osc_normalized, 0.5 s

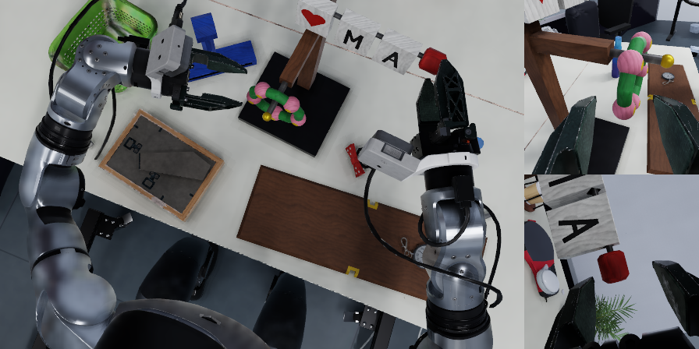R 400 -139 312, 91 41 -1, 2 -1 100, 49. L 339 82 224, 24 -96 -17, -97 -24 1, 41. Camera 133 -37 833, 18 7 -98, 37 -93 0

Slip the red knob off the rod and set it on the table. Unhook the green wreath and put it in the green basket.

[0.080, 0.032, -0.003, 0.011, 0.044, 0.001, -0.01, 0.025, -0.085, -0.015, 0.002, -0.008, 0.008, 0.17]
